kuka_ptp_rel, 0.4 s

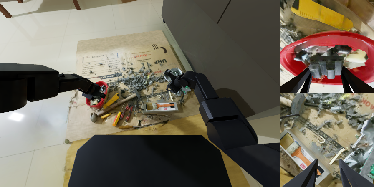R joints -28 10 9 -53 -3 48 51, 617 -161 142, 27 32 -91, 76 -65 0, 42. L joints 58 -34 -111 49 -3 -32 -2, 590 344 101, 23 2 -97, -89 41 -20, 53. Torso joints 328. Base. Camera 220 26 745, 50 1 -86, 0 -100 -1

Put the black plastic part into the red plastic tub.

R: GRIP(41.9)
L: PTP_REL {A1 -3.07, A2 4.77, A3 -0.87, A4 -10.32, A5 -1.32, A6 2.40, A7 5.19}
L: GRIP(30.3)
